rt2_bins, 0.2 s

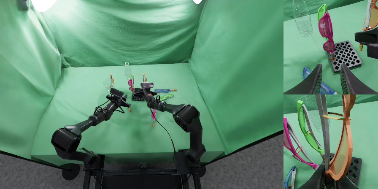R 434 -16 122, 81 31 -51, 19 -95 -26, 6. L 363 104 162, 80 -38 -47, -44 -90 -1, 28. Camera -170 -18 1026, 53 0 -85, -2 -100 -2

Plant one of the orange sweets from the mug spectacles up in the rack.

0 133 123 121 117 129 130 255 128 128 128 127 128 128 183
